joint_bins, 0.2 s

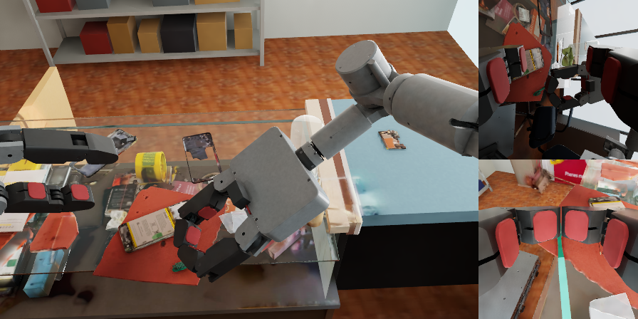R joints 11 99 113 30 -145 -78 78, 404 117 27, -24 79 -57, 96 29 -1, 1. L joints 15 65 -89 -94 -83 113 -69, 493 252 161, 40 -76 -51, 2 -55 83, 106. Camera -3 -2 676, 71 0 -71, -3 -100 -3

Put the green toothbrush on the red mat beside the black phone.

127 128 128 127 128 128 128 0 128 128 128 128 128 128 128 255
